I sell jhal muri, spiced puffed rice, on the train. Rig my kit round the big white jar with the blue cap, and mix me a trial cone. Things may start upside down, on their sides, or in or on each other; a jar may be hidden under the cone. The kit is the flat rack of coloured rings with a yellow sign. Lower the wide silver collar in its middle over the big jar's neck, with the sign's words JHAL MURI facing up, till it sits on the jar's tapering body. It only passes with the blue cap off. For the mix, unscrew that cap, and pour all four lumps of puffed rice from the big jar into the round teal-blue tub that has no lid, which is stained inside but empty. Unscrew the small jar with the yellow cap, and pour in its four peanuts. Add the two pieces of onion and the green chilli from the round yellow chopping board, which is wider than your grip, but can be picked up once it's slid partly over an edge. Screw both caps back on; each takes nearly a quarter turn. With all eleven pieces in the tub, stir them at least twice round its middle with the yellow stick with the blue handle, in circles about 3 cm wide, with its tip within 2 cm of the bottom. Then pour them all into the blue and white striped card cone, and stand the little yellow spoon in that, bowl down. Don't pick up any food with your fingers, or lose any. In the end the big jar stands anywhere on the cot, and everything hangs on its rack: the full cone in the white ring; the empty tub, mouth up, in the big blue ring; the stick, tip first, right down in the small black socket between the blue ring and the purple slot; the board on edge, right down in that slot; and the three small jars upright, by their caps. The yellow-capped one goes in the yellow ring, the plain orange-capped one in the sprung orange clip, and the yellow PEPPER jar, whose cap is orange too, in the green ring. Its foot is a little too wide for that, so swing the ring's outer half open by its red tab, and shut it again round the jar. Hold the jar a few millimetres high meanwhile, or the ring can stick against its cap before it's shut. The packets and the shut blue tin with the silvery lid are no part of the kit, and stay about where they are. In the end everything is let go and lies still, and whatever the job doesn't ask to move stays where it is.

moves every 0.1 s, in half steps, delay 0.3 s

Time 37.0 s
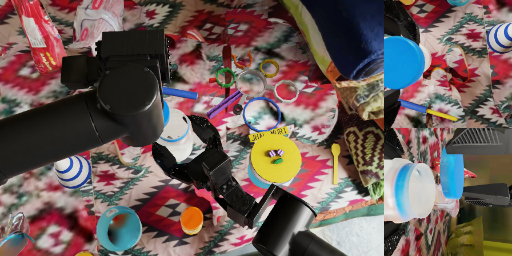C569 R489684322439517578579500562074e594652221 L482669319500600500495500600077e428600264

R500488502 L472502506500490500490
R500486502 L470502507498488500490
R500484502 L472502506498488500490
R499482504 L481502504500492498490
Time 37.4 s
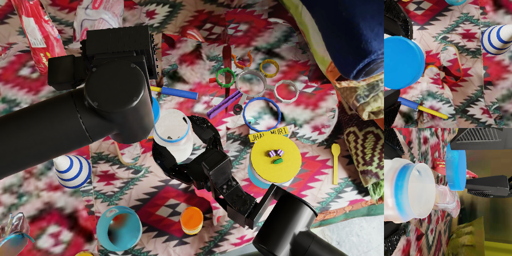C569 R489684321439518577579500562074e595652221 L476669320500600500490500599077e426600263

R497478503 L481502504500494498490
R497472503 L477502503498492500490
R497466503 L472502504498490500490
R497462505505498503490 L472502506500488500490
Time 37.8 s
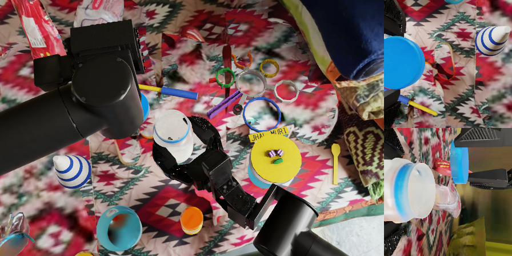C569 R489684321439519577578499562074e595651221 L471669322500600500483500598077e423600262

R496460507505498503490 L472500508500488500490
R496462507 L472502506500490500490
R496458507505500503490 L472502506498490498490
R496464507506500501490 L481502504498492498490
